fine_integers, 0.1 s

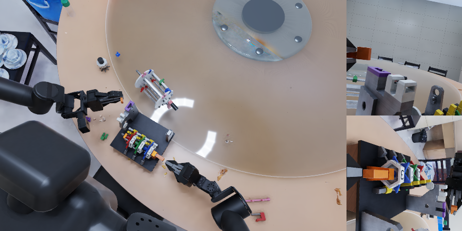R 219 -167 102, 0 91 -42, 100 0 1, 0. L 337 145 208, 70 -72 -2, -14 -11 -98, 9. Camera 162 -221 1010, 26 16 -95, 52 -85 0
21936,-16714,10221,-15172,-15261,-9751,0,33740,14498,20751,-9102,17698,-18694,902

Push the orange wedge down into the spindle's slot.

21920,-16707,10235,-15168,-15275,-9751,0,33487,13884,21649,-10965,16381,-18889,0
